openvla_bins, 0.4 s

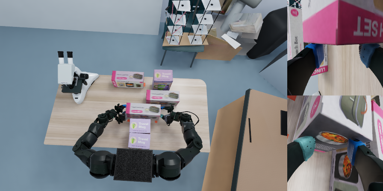R 125 115 1149, -77 -25 59, 4 -93 -35, 50. L -130 98 1153, 54 -43 73, -5 84 53, 50. Camera 1230, 0 -33 -94

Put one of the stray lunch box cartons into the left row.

128 128 128 128 129 128 137 128 128 129 128 128 128 140
